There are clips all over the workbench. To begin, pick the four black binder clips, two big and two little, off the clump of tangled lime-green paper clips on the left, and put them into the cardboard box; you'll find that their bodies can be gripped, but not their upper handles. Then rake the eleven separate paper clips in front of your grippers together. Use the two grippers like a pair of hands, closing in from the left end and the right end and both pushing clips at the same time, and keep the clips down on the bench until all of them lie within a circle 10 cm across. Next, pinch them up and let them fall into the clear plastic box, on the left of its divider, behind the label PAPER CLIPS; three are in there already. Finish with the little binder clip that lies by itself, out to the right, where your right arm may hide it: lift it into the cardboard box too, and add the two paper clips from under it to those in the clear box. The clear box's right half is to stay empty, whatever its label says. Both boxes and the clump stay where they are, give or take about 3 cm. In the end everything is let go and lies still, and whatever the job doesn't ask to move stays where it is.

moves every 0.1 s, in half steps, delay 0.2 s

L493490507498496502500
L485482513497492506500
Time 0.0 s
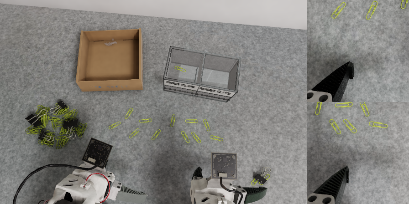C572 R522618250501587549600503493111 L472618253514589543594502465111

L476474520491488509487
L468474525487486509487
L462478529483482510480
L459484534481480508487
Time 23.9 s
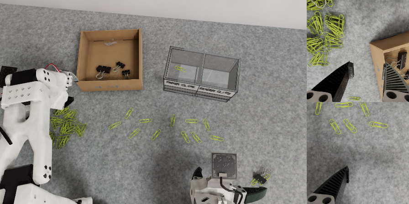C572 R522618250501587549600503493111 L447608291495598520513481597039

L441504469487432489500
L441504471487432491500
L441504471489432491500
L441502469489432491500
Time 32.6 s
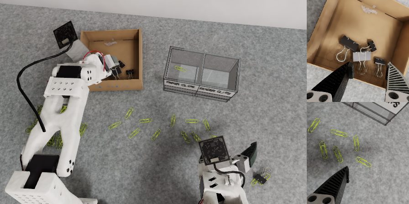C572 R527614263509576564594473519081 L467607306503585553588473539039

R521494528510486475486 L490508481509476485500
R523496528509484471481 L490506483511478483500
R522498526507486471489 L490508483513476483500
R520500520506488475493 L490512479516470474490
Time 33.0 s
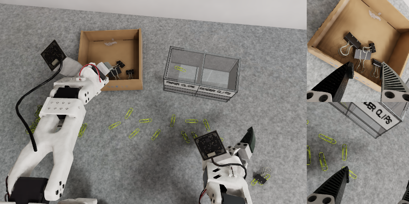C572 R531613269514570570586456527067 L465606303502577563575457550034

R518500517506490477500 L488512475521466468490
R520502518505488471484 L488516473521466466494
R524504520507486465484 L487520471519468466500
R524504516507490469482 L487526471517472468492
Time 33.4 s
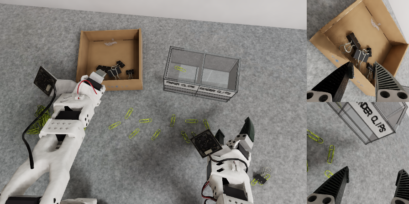C572 R534613273519563575573439533056 L463607300501565576553435555025

R519506510504492474490 L490530473515476471492
R519506508503492472487 L492532475511478471488
R521506506503492468491 L490534475510480473492
R520508502503492464484 L490532477510482475495
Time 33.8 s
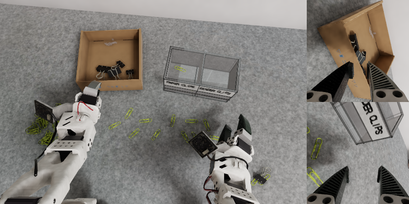C572 R538614276525555580554424536036 L462608297500550587526416548016

R522508500502492460488 L492534479508484475500
R520510496500492460484 L492530483508488479500
R518508494501494462490 L493524489507490483500
R512506495500498480494 L495516492501494490500
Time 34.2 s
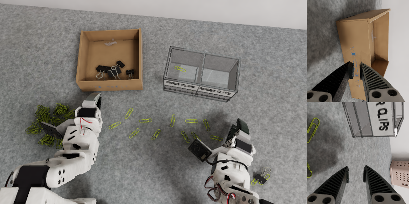C572 R542615276532546583529412537018 L460613294499540592506408540009

R506502499 L497508494
L497506494
L497508494
L498508496
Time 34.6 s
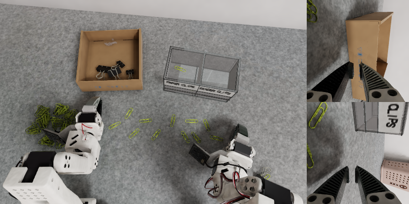C572 R543616276536541584517409538010 L460615293499537593500407537009

L498508496
L498504498
hold
hold
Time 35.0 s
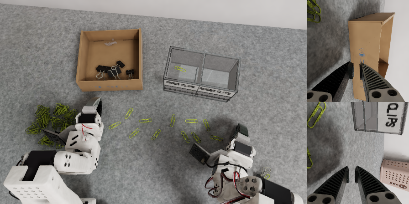C572 R544616276536541584517409537010 L460615292498538592499408538009

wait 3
R500512500 L500512498
R500522500 L500524498
R500524498 L500520502
R500520500 L500510504
R486512505500494500500 L512510499500506500500
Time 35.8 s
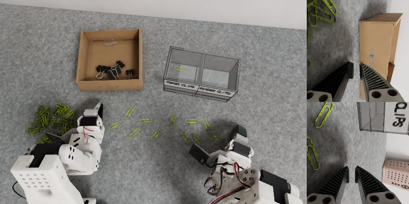C572 R544619276536541584517409537010 L460619292498540592499408540009

R472510506498488500500 L524510494498510500500
R464510507496484502500 L529508491498514500500
R459510508496482502500 L535508489496516500500
R456508506496480504500 L537506487496516502500
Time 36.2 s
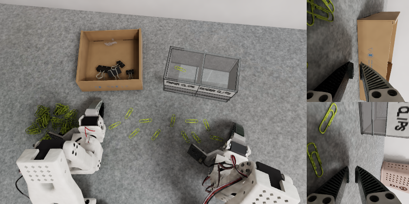C572 R542619277534538586515407535010 L461619292500536593500407536009

R454508506494480505500 L539506484496518502500
R450508506496478502500 L539506483496518502500
R450508504496478502500 L539506483496518502500
R446508503494476503500 L540506480496520502500
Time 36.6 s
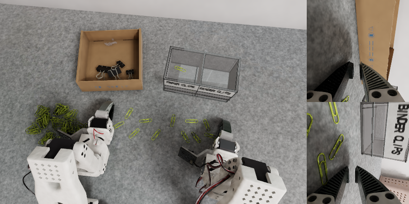C572 R535619279523537590510407536010 L468619291510535593503406535009

R446508503494476503500 L540506480496520502500
R446506501494476503500 L540506480496520502500
R448508499494476503500 L541506482496520502500
R448508499494476503500 L539506483496520502500
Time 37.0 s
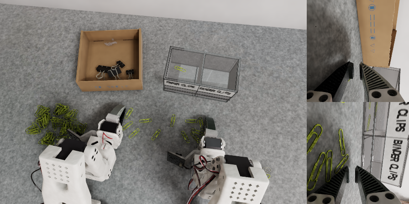C572 R526619281511536593504407536010 L475619289519535592507406534009

R449508496494478501500 L539506483496520502500
R451508496494478501500 L537506483496518502500
R457508496494480501500 L533506485496516502500
R469508495494486501500 L523506490496512502500
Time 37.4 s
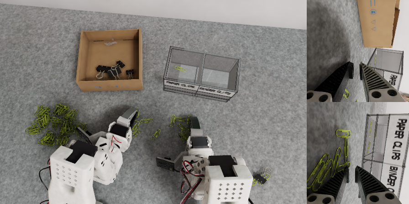C572 R516619282495537593498407537010 L483619286531535588511406533009

R473508494494488501500 L521506490496510502500
R473508494494488501500 L521506490496510502500
R475508494494488501500 L519506490498510502500
R477508494494490501500 L517506492498510502500
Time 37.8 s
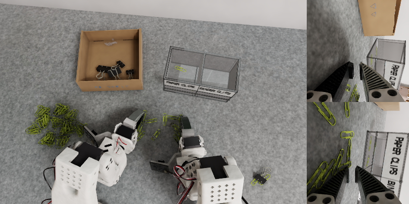C572 R510619282487537592495407536010 L487619285537535586513406533009

R477508494494490501500 L517506492498508502500
R477508494494490501500 L517506490496510502500
R478508496494490501500 L517506488496510502500
R486508495494494501500 L513506491496508502500
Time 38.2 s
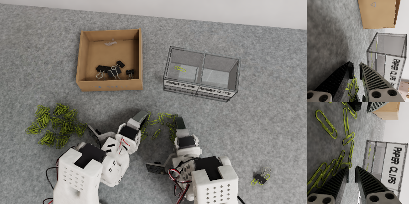C572 R507619282483537591493407536010 L489619284540535585514406532009

R489508493494496501500 L509506493496506502500
R491508493494496501500 L508506495496504502500
R493508493492498501500 L507506493496504502500
R493508495494498501500 L507506493496504502500
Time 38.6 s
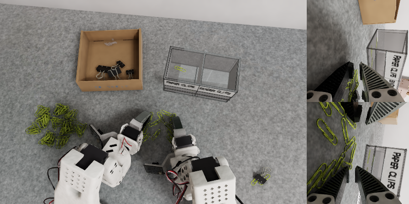C572 R506619282481537591492407536010 L490619284542535584515406532009

R493508495494498501500 L505506493
R495506494 L504504496
R498506496 L502504496
R498506496 L502504496
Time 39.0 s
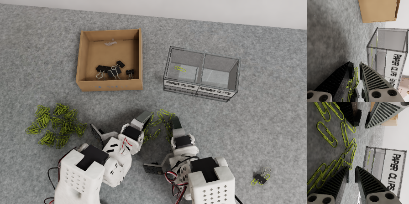C572 R505619282480537591492407536010 L491619284542535584515406532009

R498504498 L502504498
R498504498
hold
hold
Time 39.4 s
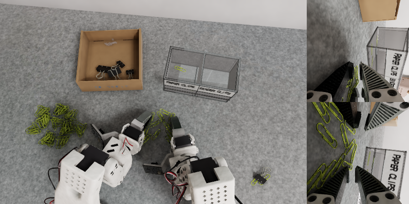C572 R505619282480537591493407536010 L491619284543536583515407532009

hold
R514490499498506498500 L488494501498496502500
R530480499496512498500 L478484506496490502500
R556464499496526502500 L478478506498490502500
R575448505501538506500 L483472508504494502500
R570452498500540520500 L489468507501498512500
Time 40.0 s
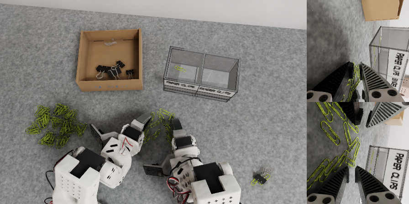C572 R507619280483544588493410544010 L491619283541541581518409537009

R559464487495542529500 L491464509502504520500
R548476480489540531500 L497466506502510524500
R542478478491540533500 L502472502498514526500
R540480478493540531507 L504470504500516526509
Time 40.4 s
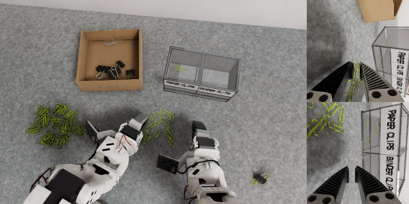C572 R518614278497552586514415551010 L489617282538550578528414542009

R538482481495540529507 L505470508502516524509
R539478483497540528505 L505472510500520526507
R539476484498542526500 L507472509498522528500
R542476480498548528500 L507472507497526528509
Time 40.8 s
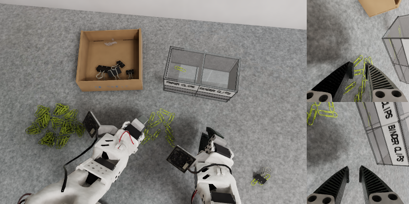C572 R525613271506565575551433554015 L489617279533569565556431545017

R546478476495554531500 L509474505497532530508
R548474476497558528508 L509478505493536531506
R546474476498558526508 L508482503489536531500
R546478476498558524506 L508482503489538529510
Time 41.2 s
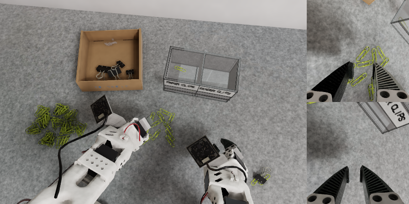C572 R531613264514578562580455539017 L490616276526584548582454535025

R546482474496560524500 L508484503486540527509
R546482472494562525500 L508484503486540523506
R546482472494562523500 L508486503486542521500
R546482474496562520513 L508486503484542520514
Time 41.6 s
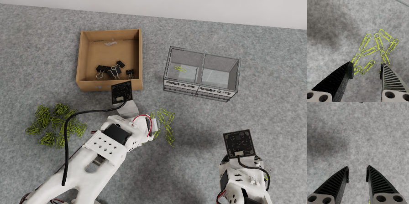C572 R538612257520586546597475505024 L491615273516595526597481513034

R546484472498562518513 L510486505483542518513
R546484472497564516509 L510494505485538513509
R546484472497564516500 L509500507487532509500
R540486478499550512500 L507506511498516502500
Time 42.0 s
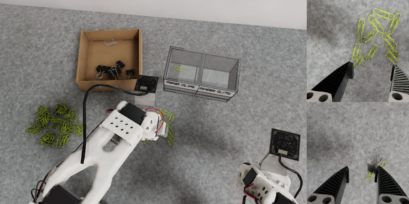C572 R545610250519594529593492464035 L492616270503600503598498482047

R535488485501538506500 L505510516508502495500
R524490494504522500500 L501504514508498495500
R518490500506510495500 L501498512506498495500
R514490503505506493500 L501494512508498495500
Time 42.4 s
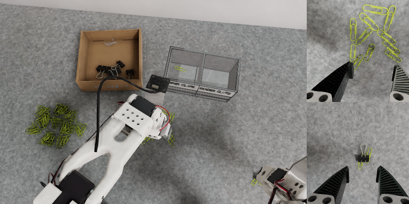C572 R550609245515597518579499438036 L493618270499600497596500471048

R514492503505504493500 L501494512508498495500
R514492501507504493500 L501494512508498495500
R514492503507504491500 L501492512508498495500
R510494503505502493500 L501494510506498495500
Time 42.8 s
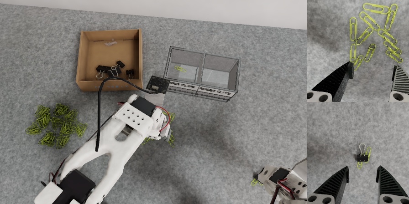C572 R550609245515597517578499437036 L492618270499600497596500471048

R508496501 L501496506
R506496501 L500496504
R504496502 L500498504
hold
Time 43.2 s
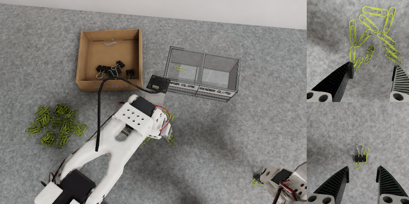C572 R551609245516597517576499436036 L493618270499600498596500470048

hold
hold
L496494500502480500500
L490492501500460500500
L488494497500442500500
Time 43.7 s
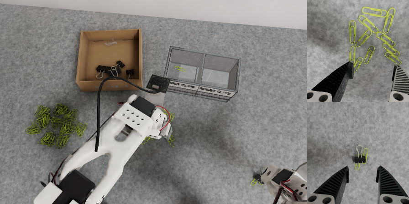C572 R551609245516597518576499435036 L493618270500600499596500472048

L487496491500434500500
L487496489500434500515
L487496491498434500515
L489498491498434500510
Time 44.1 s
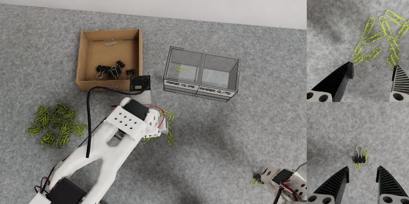C572 R551609245516597518576499435036 L491616270501600500599499512050

L489498491500432500500
L489504491500438500500
L489512493500444500500
L493522493498468502500
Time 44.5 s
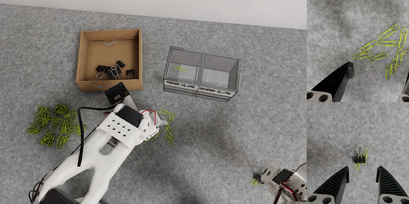C572 R551609245516597518576499435036 L489616268501600500582499558062

L495526492496492502500
L497518494
L497510494494498503500
L498506496
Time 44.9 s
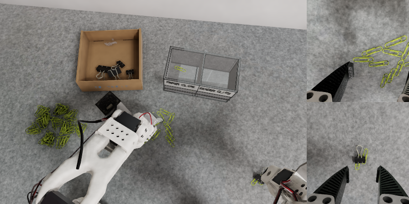C572 R551609245516597518576499435036 L488618268502600502570497572062

L498506496
L500504498
L500504498
hold
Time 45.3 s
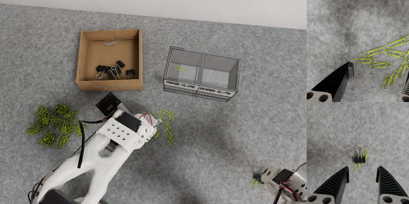C572 R551609245516597518576499435036 L488619268501600501569499572062

hold
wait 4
L504506498
L508514495500498500500
L506518495500496500500
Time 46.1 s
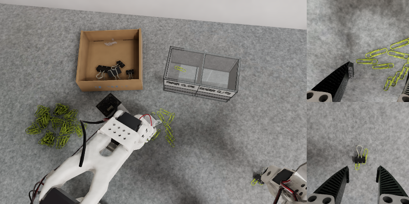C572 R551609245516597518576499435036 L487620267500600499569500573062

L503522494500496500500
L499518494
L500514496
L504508504
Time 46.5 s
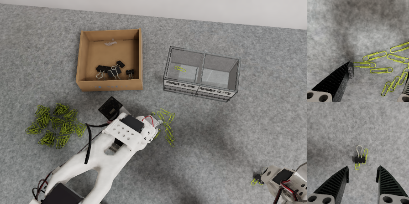C572 R551609245516597518576499435036 L488623268501600501566499575062

L511504507
L515502513
L520502518
L518502517
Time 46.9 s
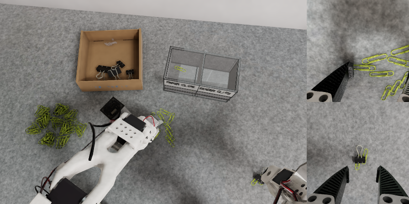C572 R551609245516597518576499435036 L489624268500600500566500576062

L515502513
L509502507
L504502502
L500494498
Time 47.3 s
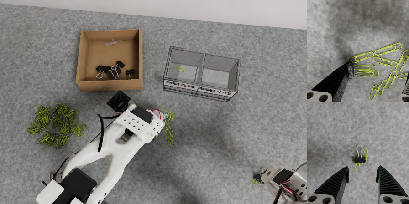C572 R551609245516597518576499435036 L492624271501600500566500575062

L498484496
L502468500
L507454505504502498500
L507460509506502495500
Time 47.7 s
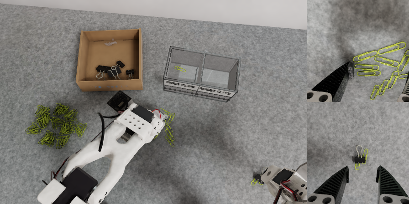C572 R551609245516597518576499435036 L491624271499600497566503575062

L507470505506502495500
L504484502
L504490504
L504494502
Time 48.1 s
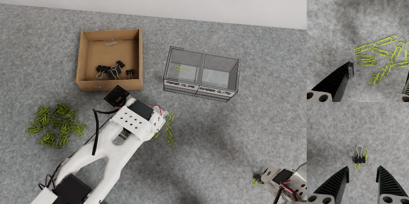C572 R551609245516597518576499435036 L492618271500600498566502575062

L504494502
L504494502
L504494502
L502494502
hold
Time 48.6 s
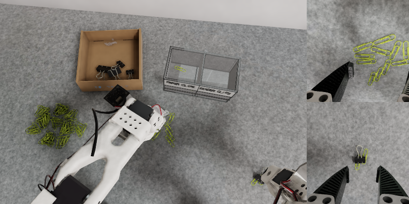C572 R551609245516597518576499435036 L492617271500600499566500575062

hold
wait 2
L508502495498482500500
L517504488496466502500
L527502484496450502500
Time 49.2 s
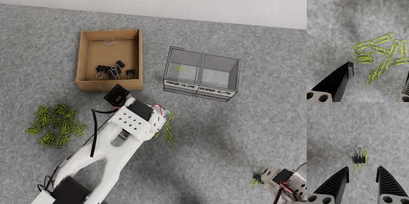C572 R551609245516597518576499435036 L492617271501600500564500577062

L530500481498436502500
L532502479498432502500
L532502481498432502500
L531510485498442502500
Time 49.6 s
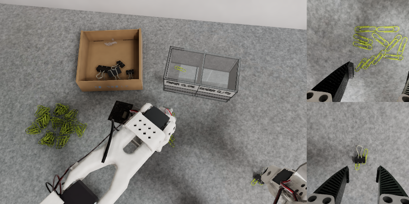C572 R551609245517597518576499435036 L497615269501600501534499594062

L529516489500450500500
L513524491498472502500
L499530494496494504500
L493524495
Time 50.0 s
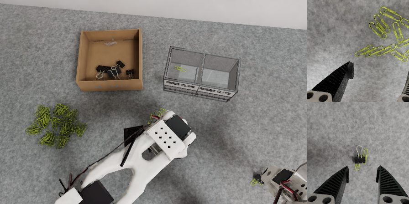C572 R551609245517597518576499435036 L504617266502600500489500599062

L494514497
L494510497
L494508497
L494508497
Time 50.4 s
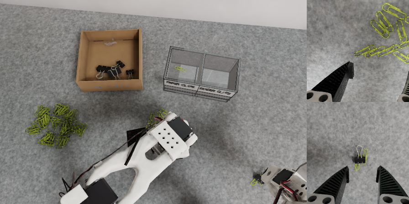C572 R551609245517597518576499435036 L505619266502600501488500599062

L494508497
L496506498
L498504498
hold
hold
